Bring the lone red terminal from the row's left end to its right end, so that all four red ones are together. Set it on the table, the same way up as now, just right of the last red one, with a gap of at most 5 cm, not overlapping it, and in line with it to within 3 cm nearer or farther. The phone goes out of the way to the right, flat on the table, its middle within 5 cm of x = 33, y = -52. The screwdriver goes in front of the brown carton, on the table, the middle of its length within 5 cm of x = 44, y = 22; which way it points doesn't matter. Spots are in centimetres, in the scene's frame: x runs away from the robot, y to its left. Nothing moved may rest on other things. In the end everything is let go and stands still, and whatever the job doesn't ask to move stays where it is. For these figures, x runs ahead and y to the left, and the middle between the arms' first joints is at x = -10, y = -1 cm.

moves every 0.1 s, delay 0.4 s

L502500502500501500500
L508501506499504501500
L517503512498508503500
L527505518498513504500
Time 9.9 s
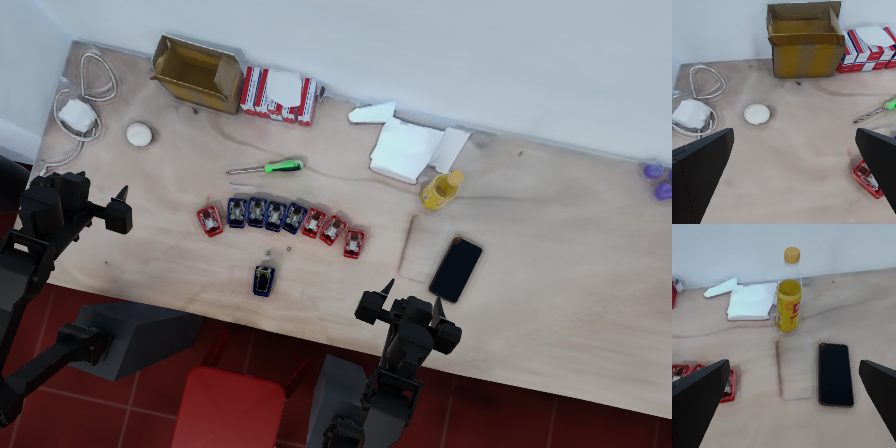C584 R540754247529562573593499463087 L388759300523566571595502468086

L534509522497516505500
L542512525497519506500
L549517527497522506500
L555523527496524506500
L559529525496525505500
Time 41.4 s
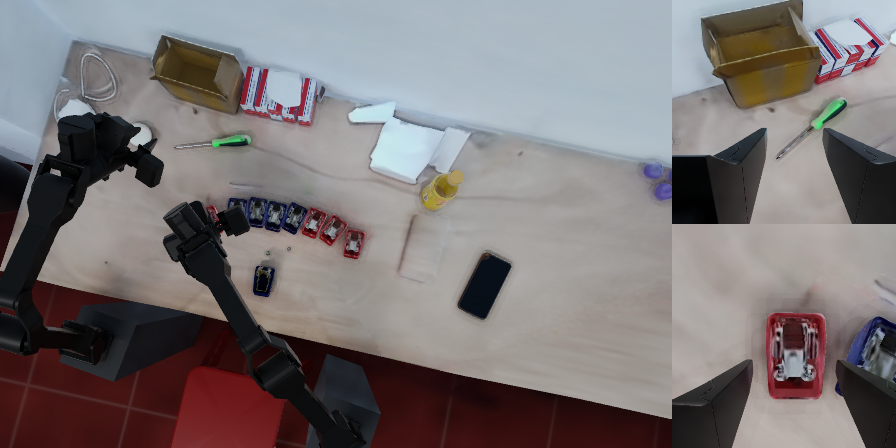C584 R427814285483590540592500540058 L405770327541570558582500443039

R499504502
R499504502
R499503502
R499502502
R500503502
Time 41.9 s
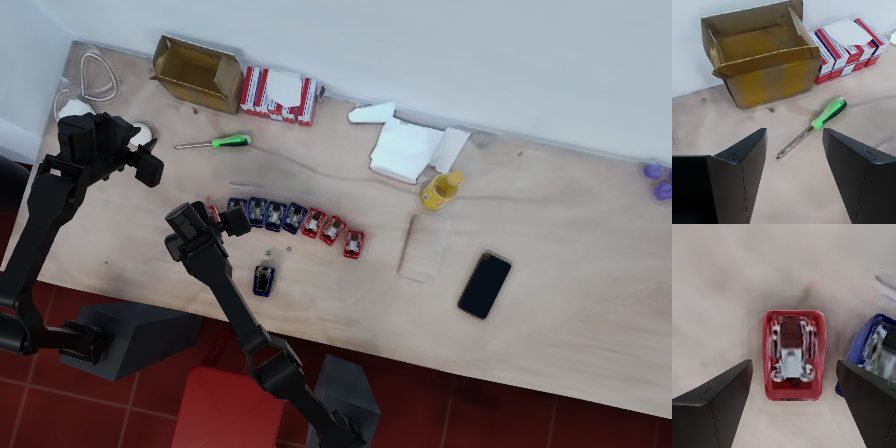C584 R428816285483590540592500539057 L405770327541570558582500443039

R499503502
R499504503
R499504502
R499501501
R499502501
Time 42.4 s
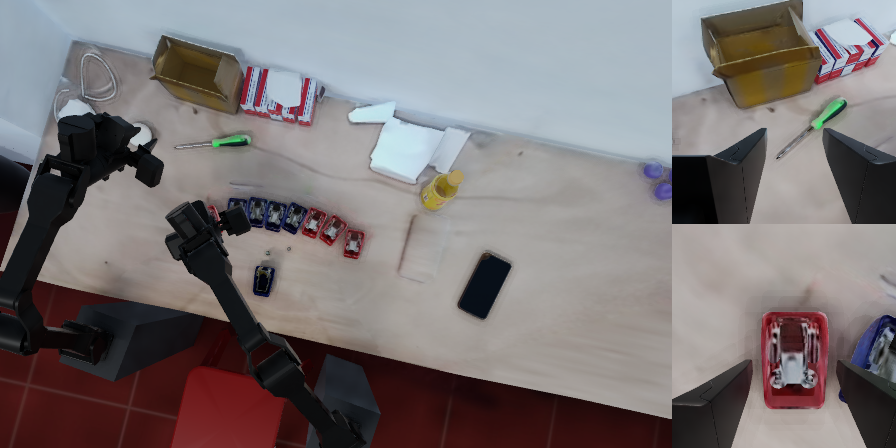C584 R427818286483590540592500539057 L405770327541570558582500443039

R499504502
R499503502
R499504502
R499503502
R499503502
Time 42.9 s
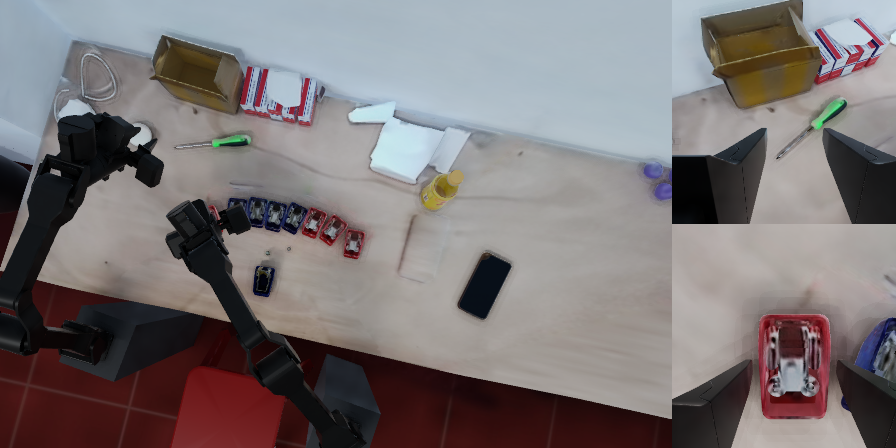C584 R427820287483590540592500539057 L405770327541570558582500443039

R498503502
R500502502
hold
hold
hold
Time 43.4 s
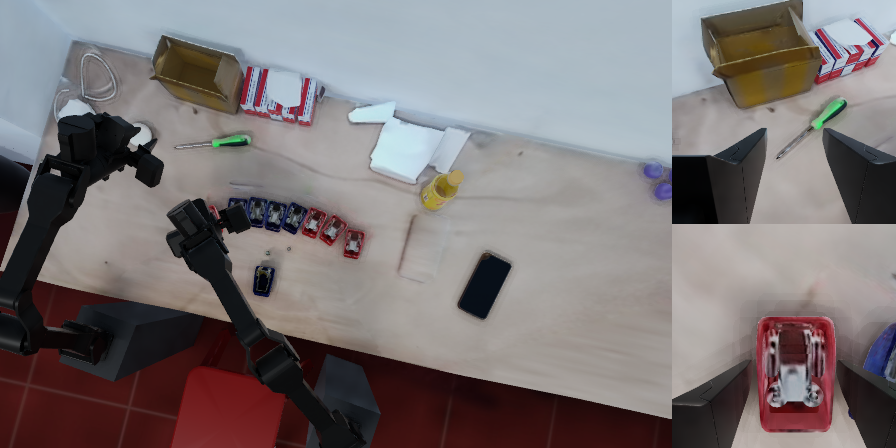C584 R427822288483590540592500539057 L405770327541570558582500443039

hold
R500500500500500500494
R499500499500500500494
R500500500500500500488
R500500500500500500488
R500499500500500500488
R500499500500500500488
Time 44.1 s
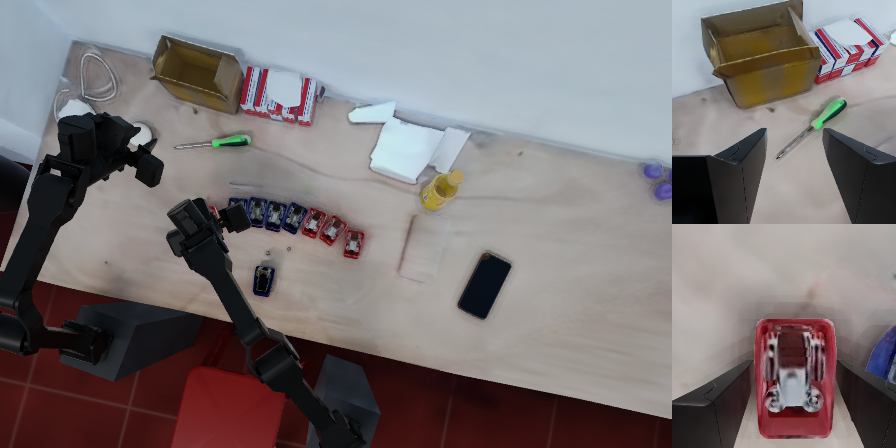C584 R427822288483590540592500539051 L405770327541570558582500443039

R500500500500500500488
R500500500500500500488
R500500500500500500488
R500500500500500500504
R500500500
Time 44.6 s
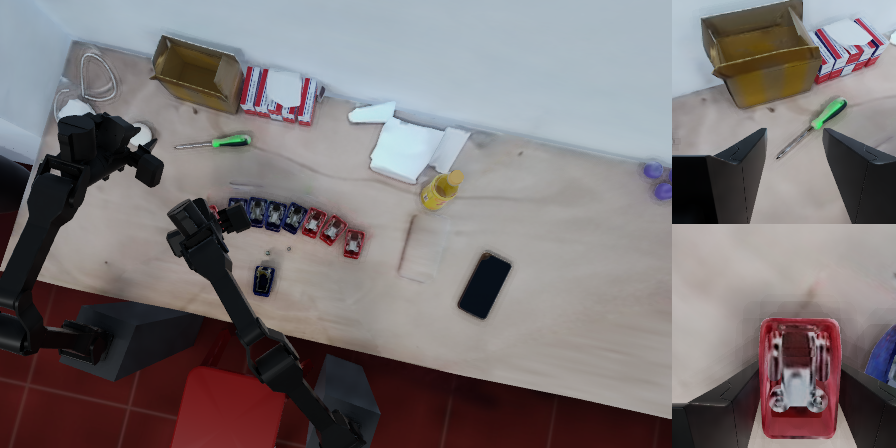C584 R427822288483590540592500539041 L405770327541570558582500443039

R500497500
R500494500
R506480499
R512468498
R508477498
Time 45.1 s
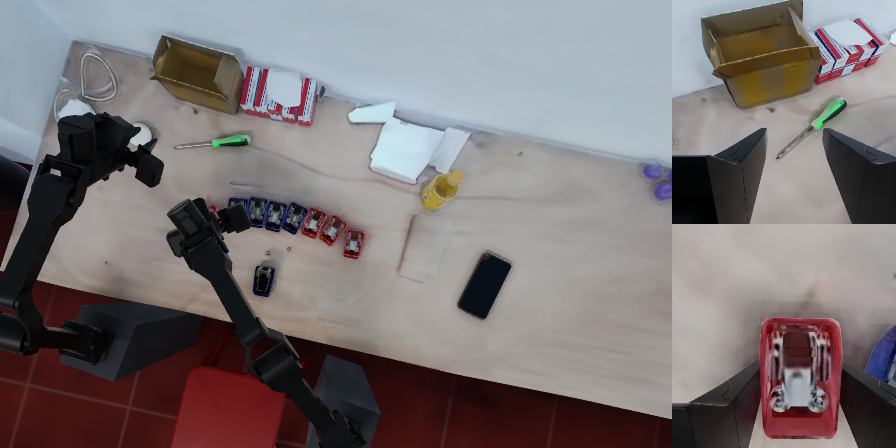C584 R427822288483590540592500539040 L405770327541570558582500443039

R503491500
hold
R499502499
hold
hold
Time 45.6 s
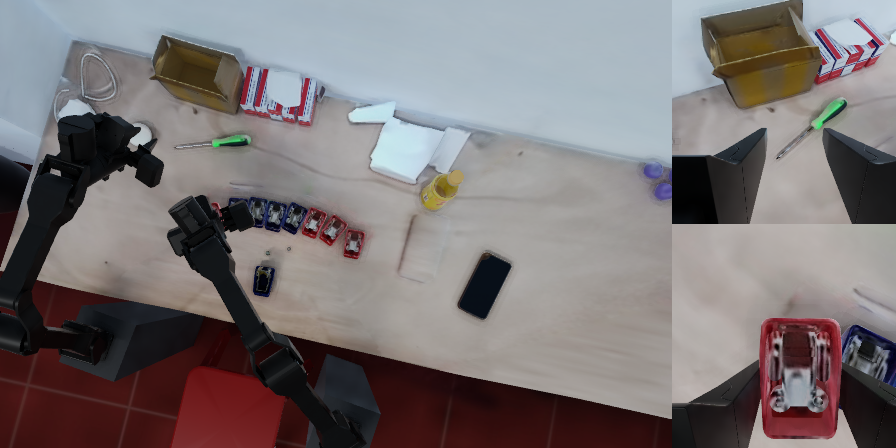C584 R430813288483590541592500539041 L405770327541570558582500443039

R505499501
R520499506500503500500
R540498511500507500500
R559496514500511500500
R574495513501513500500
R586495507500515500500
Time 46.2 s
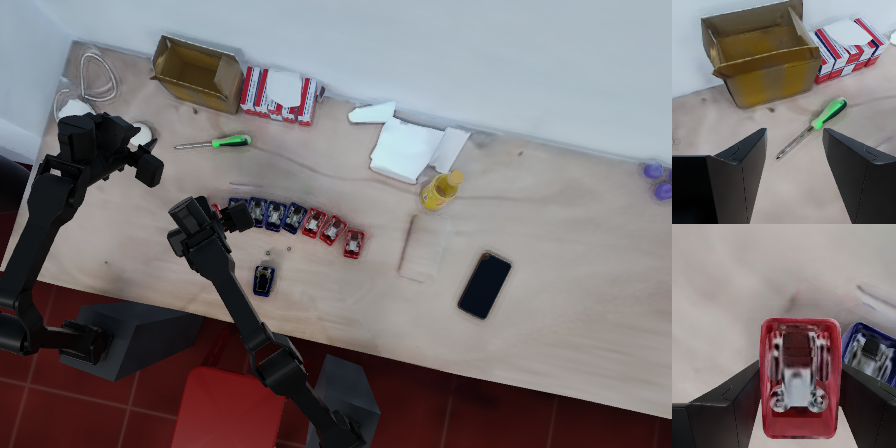C584 R431813288483590540592500539041 L405770327541570558582500443039

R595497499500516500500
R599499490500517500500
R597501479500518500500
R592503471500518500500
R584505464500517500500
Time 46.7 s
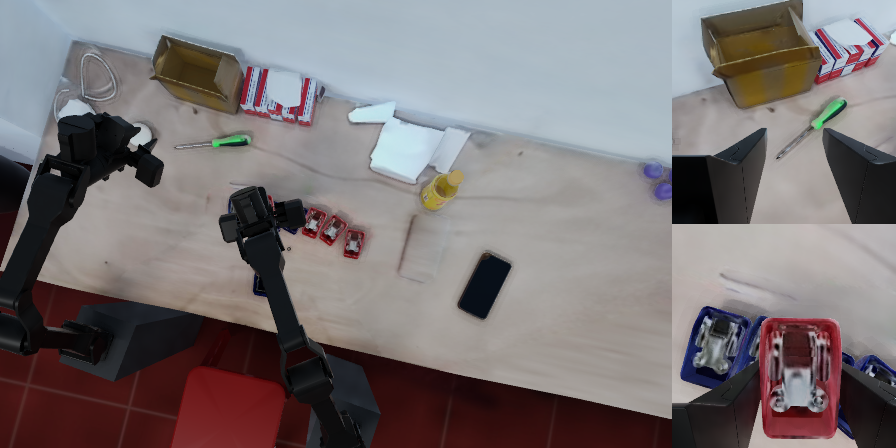C584 R465811292492590543598500518041 L405770327541570558582500443039

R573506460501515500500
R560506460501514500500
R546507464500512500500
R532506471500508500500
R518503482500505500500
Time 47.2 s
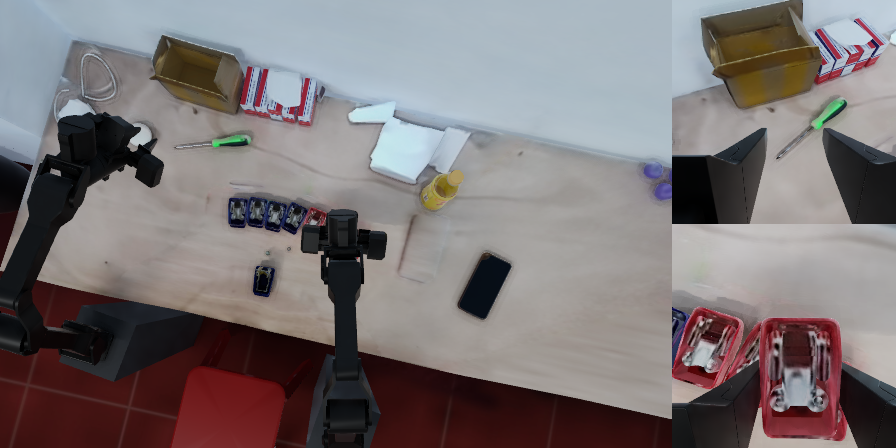C584 R511811279505590544599500488041 L405770327541570558582500443039

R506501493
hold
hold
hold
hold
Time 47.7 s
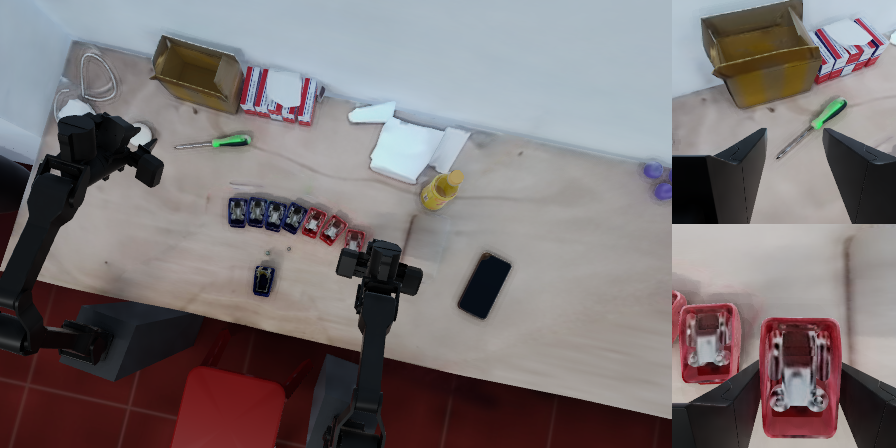C584 R529813264512590543596500473041 L405770327541570558582500443039

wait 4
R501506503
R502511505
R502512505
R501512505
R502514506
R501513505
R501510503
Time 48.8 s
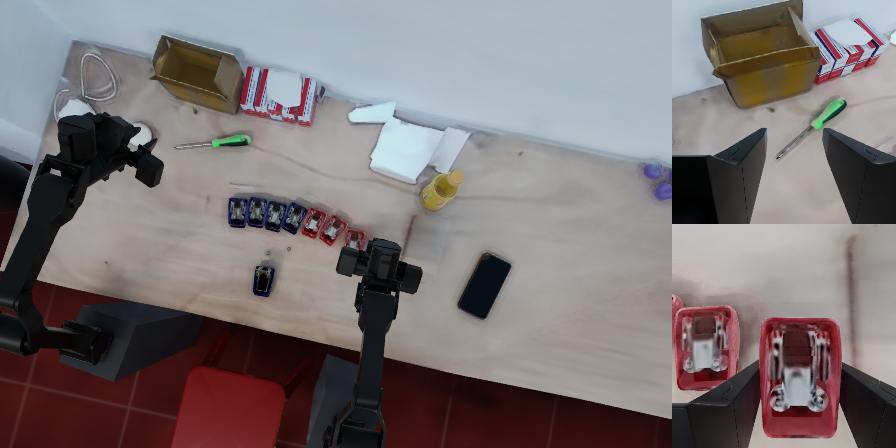C584 R529815266512589543596500473041 L405770327541570558582500443039

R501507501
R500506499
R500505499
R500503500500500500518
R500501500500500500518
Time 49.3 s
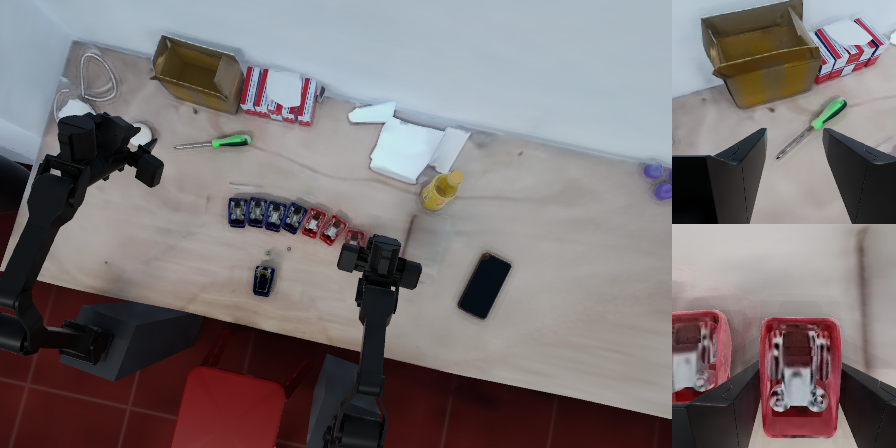C584 R530820268512589543596500473041 L405770327541570558582500443039

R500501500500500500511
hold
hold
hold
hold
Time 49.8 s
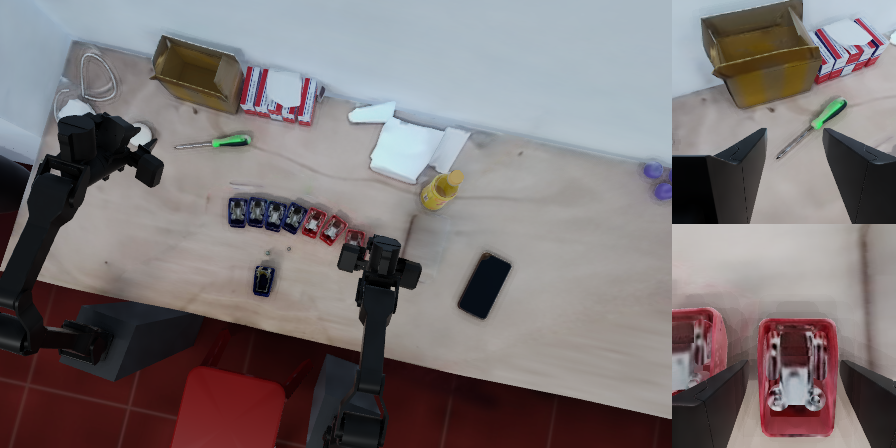C584 R530822268512589543596500473060 L405770327541570558582500443039

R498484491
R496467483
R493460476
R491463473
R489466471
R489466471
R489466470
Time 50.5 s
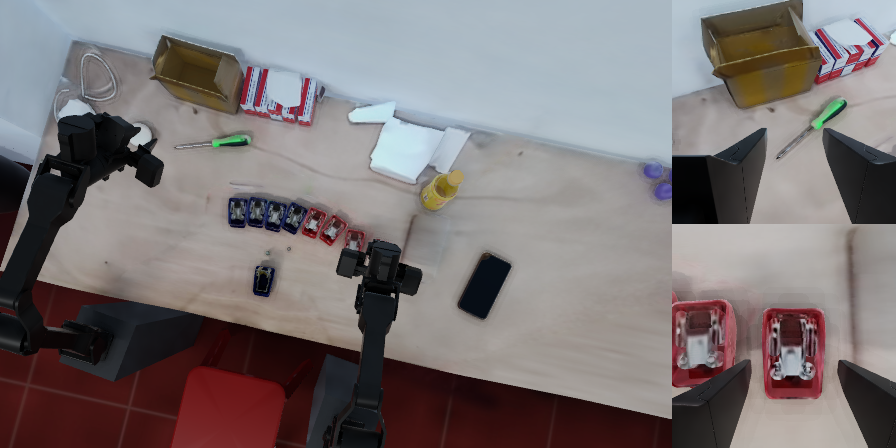C584 R529814263512589543596500473058 L405770327541570558582500443039

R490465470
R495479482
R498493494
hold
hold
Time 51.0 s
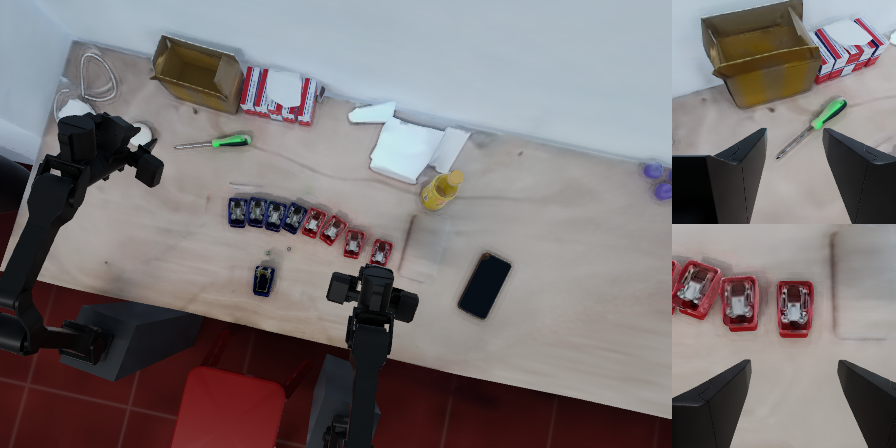C584 R523796249512589543596500473058 L405770327541570558582500443039

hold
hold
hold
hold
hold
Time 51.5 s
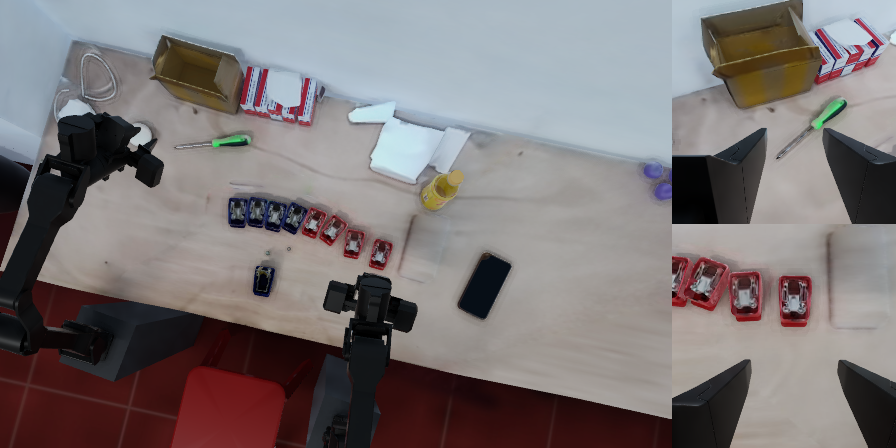C584 R522792246512589544596500473058 L405770327541570558582500443039

hold
hold
hold
hold
hold
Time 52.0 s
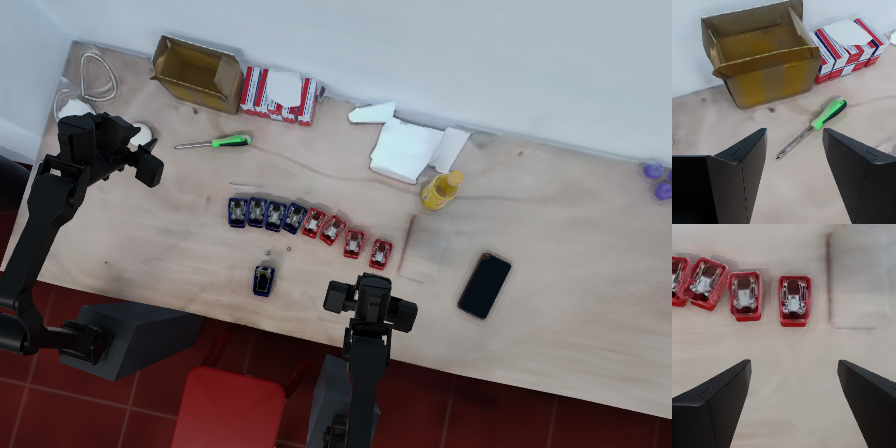C584 R522792246512589544596500473058 L405770327541570558582500443039

hold
hold
hold
hold
hold
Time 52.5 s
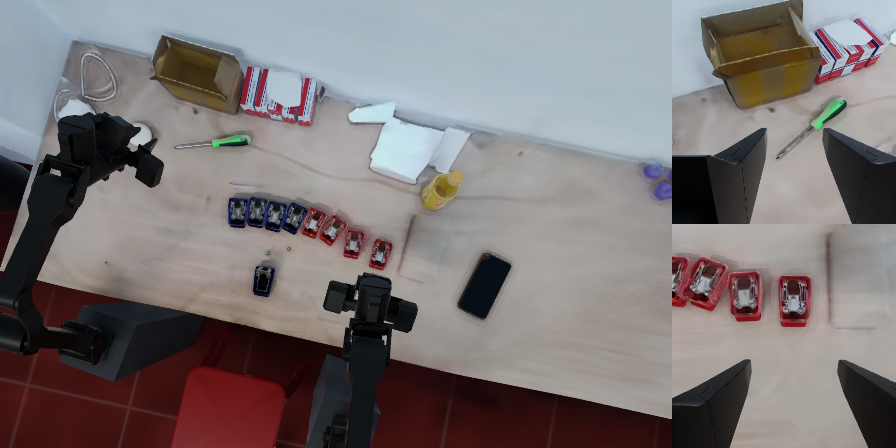C584 R522792246512589544596500473058 L405770327541570558582500443039

done
